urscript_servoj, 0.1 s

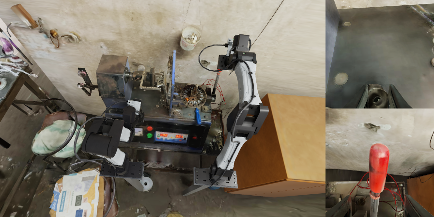R joints -2 114 116 -53 -1 -2, 521 -244 570, 62 0 -78, 0 -100 0, 54. L joints -6 87 10 47 0 -1, 327 194 370, 86 -10 -50, -10 -99 1, 22. Camera -150 33 1266, 48 2 -88, 8 -100 2
servoj([-0.0389, 1.9944, 2.0230, -0.9304, -0.0244, -0.0274]) # right
rq_move(115) # right
servoj([-0.1095, 1.5174, 0.1731, 0.8233, 0.0026, -0.0089]) # left
rq_move(198) # left

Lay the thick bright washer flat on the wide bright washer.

rq_move(111) # right
servoj([-0.1016, 1.5164, 0.1854, 0.8863, 0.0019, 0.0048]) # left
rq_move(212) # left
